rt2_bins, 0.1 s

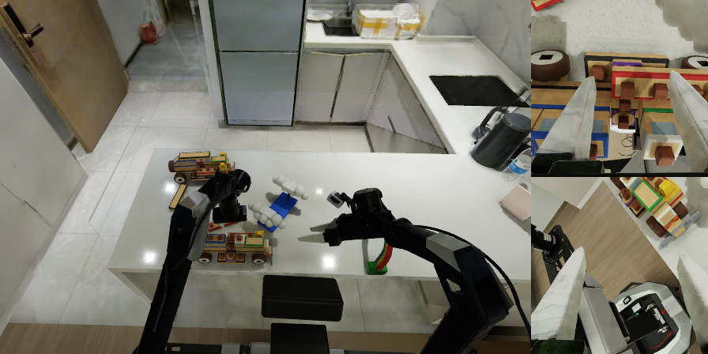R 312 -64 243, 14 85 -50, 70 -45 -56, 70. L 407 179 119, 7 0 -100, 12 -99 1, 54. Camera -76 50 957, 64 2 -77, 4 -100 1

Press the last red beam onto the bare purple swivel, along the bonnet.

0 128 128 128 128 128 128 73 135 140 120 130 121 140 118
